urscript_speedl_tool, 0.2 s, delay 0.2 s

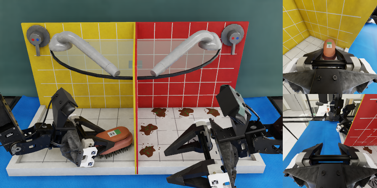R 55 377 362, -95 31 0, 0 -1 100, 61. L -88 448 518, 82 34 46, 49 0 -87, 44. Camera 508, 0 52 85, 100 0 0

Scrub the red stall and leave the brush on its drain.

speedl(in_tool([0.000, 0.000, 0.000, 0.00, 0.00, 0.00]), a=5) # right
rq_move(0) # right
speedl(in_tool([0.028, -0.107, 0.079, 0.29, 0.00, -0.10]), a=5) # left
rq_move(255) # left
